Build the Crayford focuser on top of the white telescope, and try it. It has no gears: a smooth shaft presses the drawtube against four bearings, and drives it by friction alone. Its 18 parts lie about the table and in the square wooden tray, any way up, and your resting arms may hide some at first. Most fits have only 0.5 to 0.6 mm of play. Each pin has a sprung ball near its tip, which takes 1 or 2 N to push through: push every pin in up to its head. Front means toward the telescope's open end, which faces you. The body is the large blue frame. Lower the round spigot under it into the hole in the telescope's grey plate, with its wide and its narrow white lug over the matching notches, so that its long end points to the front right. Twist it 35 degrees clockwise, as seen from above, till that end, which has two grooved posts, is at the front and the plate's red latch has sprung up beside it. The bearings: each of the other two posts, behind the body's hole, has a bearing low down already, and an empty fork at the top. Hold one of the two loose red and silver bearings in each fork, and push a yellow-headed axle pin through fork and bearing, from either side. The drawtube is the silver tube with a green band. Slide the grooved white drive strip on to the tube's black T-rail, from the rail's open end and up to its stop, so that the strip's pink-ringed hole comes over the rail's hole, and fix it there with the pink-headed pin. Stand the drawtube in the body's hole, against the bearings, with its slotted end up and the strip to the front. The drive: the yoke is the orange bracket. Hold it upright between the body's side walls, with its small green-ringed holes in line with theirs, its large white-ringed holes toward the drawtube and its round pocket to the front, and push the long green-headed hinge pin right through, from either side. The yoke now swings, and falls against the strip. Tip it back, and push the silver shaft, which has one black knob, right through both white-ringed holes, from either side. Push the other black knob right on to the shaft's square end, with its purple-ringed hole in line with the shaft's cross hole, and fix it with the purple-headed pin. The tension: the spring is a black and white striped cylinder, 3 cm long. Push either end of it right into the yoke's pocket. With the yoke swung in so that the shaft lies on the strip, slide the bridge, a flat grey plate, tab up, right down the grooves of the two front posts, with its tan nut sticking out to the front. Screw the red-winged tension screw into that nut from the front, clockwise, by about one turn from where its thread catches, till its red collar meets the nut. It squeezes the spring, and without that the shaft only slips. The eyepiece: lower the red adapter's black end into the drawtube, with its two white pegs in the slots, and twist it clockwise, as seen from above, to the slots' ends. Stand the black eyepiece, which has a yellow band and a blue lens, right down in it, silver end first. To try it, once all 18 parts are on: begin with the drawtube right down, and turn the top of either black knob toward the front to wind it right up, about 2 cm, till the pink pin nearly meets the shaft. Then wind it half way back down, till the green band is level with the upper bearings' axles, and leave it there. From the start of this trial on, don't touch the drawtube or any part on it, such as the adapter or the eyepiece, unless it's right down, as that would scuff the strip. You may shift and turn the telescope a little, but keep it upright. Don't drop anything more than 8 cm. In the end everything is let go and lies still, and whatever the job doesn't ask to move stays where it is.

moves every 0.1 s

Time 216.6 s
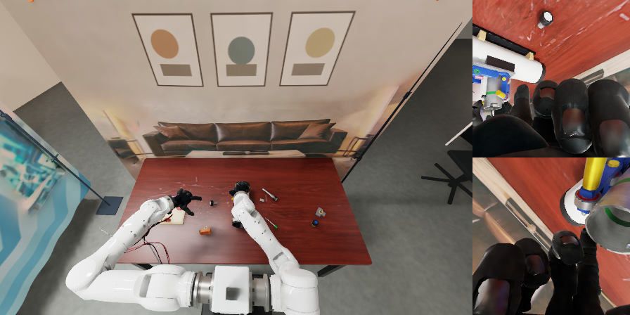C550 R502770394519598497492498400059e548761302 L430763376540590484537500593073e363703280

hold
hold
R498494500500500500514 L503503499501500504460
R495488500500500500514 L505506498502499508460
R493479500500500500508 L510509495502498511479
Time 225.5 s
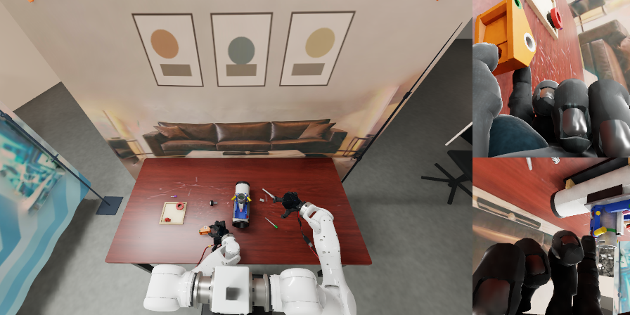C550 R554762372459590488530501405073e593749266 L448815360414550504504498600024e424769276

L496500500
hold
hold
hold
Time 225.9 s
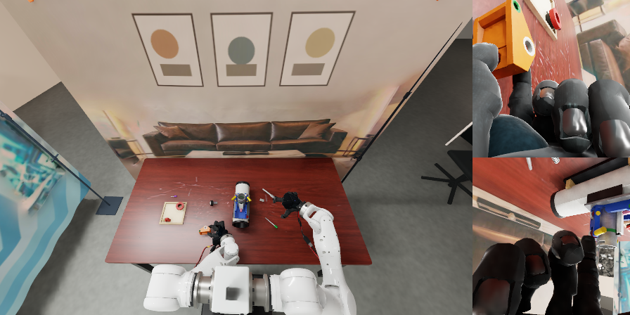C550 R554762372459590488530501405073e593749266 L447815360414550505505497600024e423769276

L501501500500501500483
L501500500500501500483
L500500500500500500494
hold
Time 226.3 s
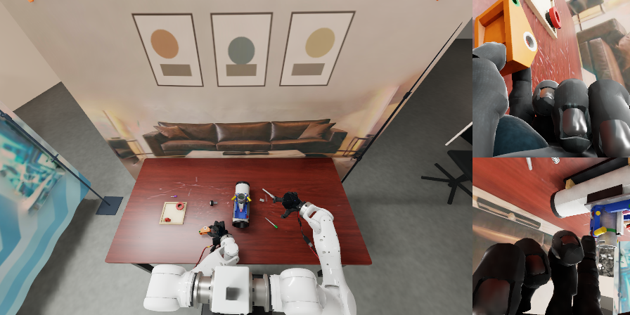C550 R554762372459590488530501405073e593749266 L448815360414550506505497600014e422769275

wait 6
L500490500
L500480500
L498472503500501495500
L494470504498502491500
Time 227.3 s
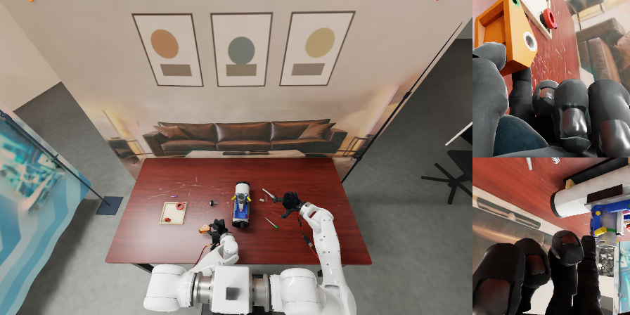C550 R554762372459590488530501405073e593749266 L448807360416554506506499600014e420768274

L491466506498503486500
L490464507498503483500e483495485
L488462507498503482500e485495486
L488464506497503481500
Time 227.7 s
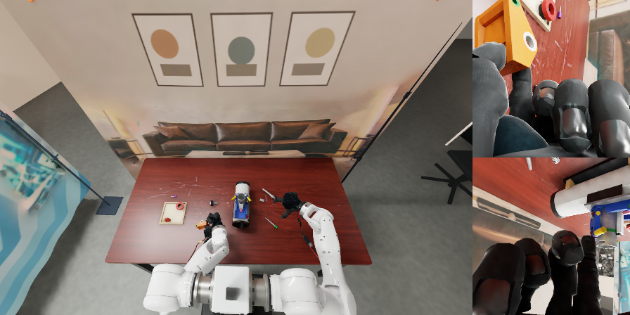C550 R554762372459590488530501405073e593749266 L445794363432573506511503599014e414767271

L488463507497503482500
L487462508498503483500
L488462509498503482500
L487462509498502482500
